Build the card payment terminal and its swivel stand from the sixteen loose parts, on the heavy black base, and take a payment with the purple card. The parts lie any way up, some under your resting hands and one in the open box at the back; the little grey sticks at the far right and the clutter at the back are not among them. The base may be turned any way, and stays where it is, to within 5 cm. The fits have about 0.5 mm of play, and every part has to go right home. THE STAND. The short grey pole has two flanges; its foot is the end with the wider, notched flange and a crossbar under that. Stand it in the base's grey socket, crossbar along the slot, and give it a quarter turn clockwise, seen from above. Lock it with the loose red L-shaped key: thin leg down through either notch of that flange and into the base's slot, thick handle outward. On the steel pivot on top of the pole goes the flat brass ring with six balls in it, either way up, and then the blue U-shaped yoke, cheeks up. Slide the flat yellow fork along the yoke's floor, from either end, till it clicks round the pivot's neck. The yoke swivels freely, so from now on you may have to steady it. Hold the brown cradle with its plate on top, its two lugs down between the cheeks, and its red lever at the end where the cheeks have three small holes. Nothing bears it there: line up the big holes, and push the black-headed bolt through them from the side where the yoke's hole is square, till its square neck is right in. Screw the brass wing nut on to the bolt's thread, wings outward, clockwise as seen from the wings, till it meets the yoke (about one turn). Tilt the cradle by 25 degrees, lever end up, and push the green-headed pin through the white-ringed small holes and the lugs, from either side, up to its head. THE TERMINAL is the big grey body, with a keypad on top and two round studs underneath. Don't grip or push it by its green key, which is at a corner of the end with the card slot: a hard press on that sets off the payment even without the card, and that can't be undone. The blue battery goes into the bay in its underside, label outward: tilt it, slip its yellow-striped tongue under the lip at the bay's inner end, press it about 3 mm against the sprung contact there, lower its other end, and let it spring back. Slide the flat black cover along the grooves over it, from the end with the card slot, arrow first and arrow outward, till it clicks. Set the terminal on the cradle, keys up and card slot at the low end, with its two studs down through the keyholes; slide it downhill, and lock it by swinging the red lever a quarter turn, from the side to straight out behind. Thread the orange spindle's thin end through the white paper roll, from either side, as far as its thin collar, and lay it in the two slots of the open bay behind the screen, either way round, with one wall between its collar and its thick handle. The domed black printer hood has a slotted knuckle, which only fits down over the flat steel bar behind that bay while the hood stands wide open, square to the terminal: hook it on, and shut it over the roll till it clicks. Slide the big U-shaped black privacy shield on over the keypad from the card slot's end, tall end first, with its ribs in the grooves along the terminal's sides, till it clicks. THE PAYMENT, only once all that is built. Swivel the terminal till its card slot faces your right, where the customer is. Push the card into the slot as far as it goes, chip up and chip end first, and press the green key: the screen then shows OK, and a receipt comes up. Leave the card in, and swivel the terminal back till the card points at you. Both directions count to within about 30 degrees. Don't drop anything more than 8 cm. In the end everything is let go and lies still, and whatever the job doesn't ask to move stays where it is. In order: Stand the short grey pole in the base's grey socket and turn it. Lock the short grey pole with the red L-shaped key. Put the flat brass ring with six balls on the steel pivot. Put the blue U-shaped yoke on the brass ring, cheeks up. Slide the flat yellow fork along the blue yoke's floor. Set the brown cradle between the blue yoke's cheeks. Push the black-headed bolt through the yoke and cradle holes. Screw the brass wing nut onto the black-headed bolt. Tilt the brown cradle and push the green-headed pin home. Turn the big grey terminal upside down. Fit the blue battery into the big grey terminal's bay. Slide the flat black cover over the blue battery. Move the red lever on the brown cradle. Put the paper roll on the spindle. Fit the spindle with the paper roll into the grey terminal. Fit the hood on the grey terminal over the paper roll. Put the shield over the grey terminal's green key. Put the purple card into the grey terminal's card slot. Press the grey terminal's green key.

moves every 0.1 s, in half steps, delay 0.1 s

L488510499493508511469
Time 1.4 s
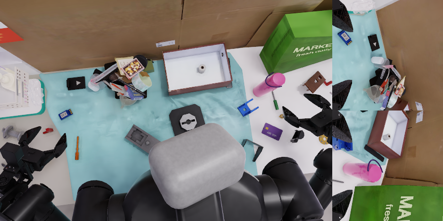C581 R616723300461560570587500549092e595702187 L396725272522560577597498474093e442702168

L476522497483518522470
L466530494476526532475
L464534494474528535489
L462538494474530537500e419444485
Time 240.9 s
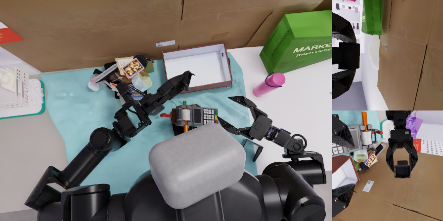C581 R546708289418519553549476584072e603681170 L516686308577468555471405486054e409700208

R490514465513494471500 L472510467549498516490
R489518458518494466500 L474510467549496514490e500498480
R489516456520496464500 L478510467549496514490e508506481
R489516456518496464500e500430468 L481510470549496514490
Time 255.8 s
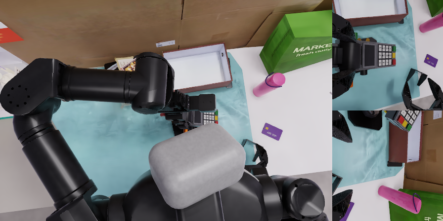C581 R578750259502555584599490504092e598648155 L521716282535594497495499400054e426633279

R526538481489530509500
R524530485491526507500e511518507
R532538484489534509500e519524510
R535548478486540513500
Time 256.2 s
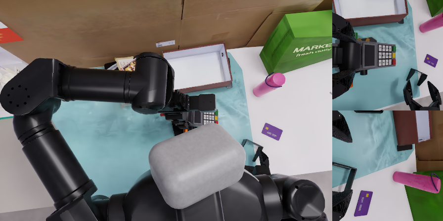C581 R585757255517562577598495482092e598651155 L521716282535594497495499400054e426633279

R535548478486540513500
R537544480487538511500e499532506
R521524490493522505500e515522510
R500508502
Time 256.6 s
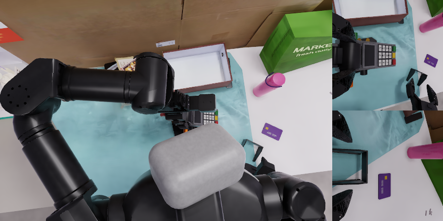C581 R593766251531570564590499457092e597656156 L521716282535594497495499400054e426633279

hold
hold
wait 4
R505510509
R510520517
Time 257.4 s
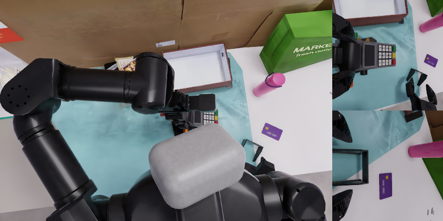C581 R592767251531570564590500456092e598658157 L521716282535594497495499400054e426633279

R514524522e532532522
R515522524e537532526
R511524525
R511524523
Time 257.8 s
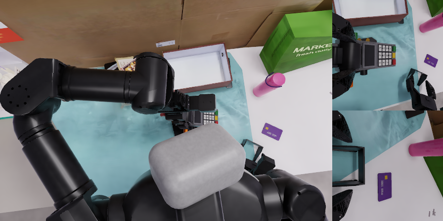C581 R595771255531570564590500456092e602663160 L521716282535594497495499400054e426633279

R508514515500500498460
R503504506500500498460
R502502500500500500460e509500505
R500502500500500500460e509500505
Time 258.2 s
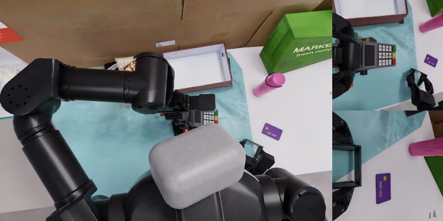C581 R596773258532570564590500456080e603667161 L521716282535594497495499400054e426633279

R500502500500498500460
R498502498500500500460
hold
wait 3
R498468500500496502490
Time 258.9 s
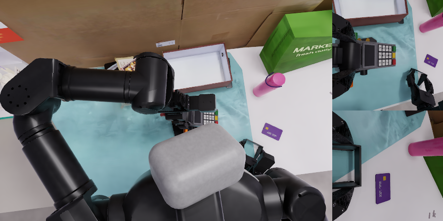C581 R596773258532570564590500456080e604666162 L521716282535594497495499400054e426633279

R496434502502494504490
R486428515515482512490
R477448522524468521490
R476468515524462523490
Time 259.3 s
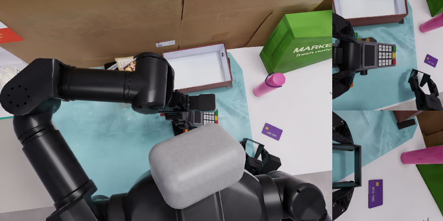C581 R592763259520567571593509465080e610658162 L521716282535594497495499400054e426633279

R478474516524460521490
R476476519524458521490
R475478521524458519490e530508524
R473476523524456515490e523518525
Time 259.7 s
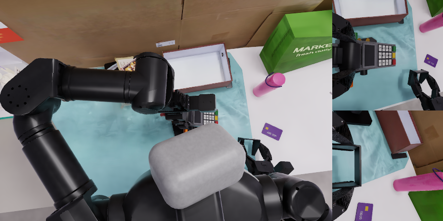C581 R586758262485555583595530497080e618654168 L521716282535594497495499400054e426633279

R475472525526456515490
R475470529527454513490
R473474529525454511490
R468472531525454509490
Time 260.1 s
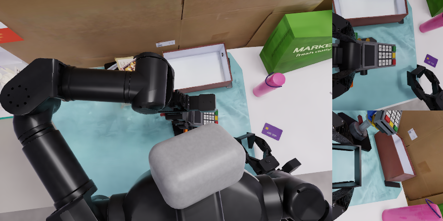C581 R579753266453537580586538533080e624659175 L521716282535594497495499400054e426633279

R468470531525452507490
R466470530526452503490
R464470530526452501490e518540550
R462468530526450499490e518536552
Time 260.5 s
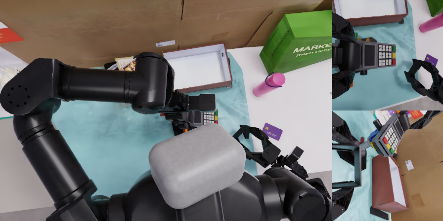C581 R571748270426522564567534566080e630666186 L521716282535594497495499400054e426633279

R464468532525450495490
R464466534525450491490
R460466532523450489490
R460466532524452485490
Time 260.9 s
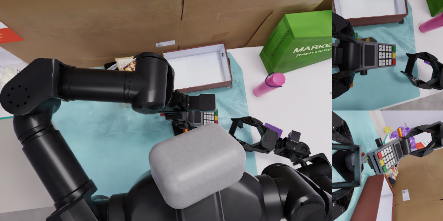C581 R564743274409518536539520590080e635670198 L521716282535594497495499400054e426633279

R456462531524452483490e522500573
R458464529520456482490e519494567
R462464530520460484490
R478474518513476491490
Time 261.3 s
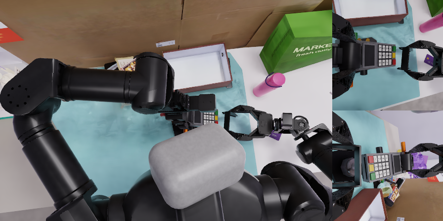C581 R556738279404526509510504599080e640670211 L521716282535594497495499400054e426633279

R489486509506492499490
R496496500
R496496500
R498496500
